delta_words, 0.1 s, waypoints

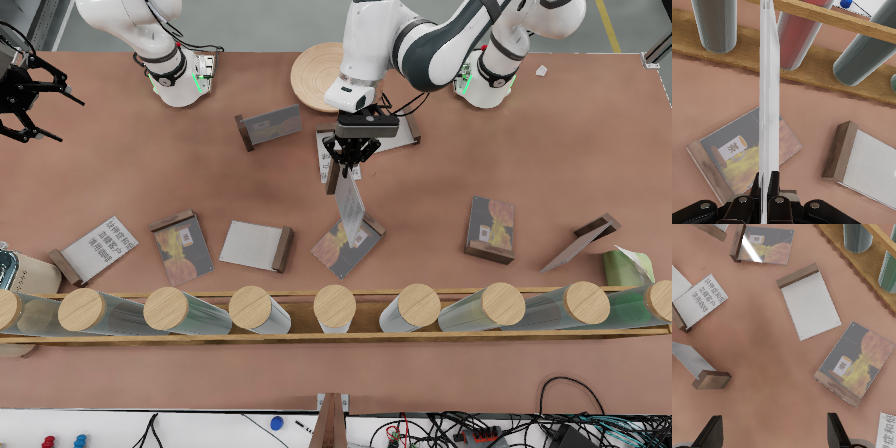R -495 565 417, 41 91 3, -49 25 -84, 75. L 25 743 407, -12 87 -48, -96 -22 -15, 7. Camera 1046, 0 94 35, 100 0 0

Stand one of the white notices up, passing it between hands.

R right 33 up 1 away 35 tipnear 3 ccw 11 tipright 6 open 1 L left 29 up 34 away 43 tipnear 7 cw 10 close 7
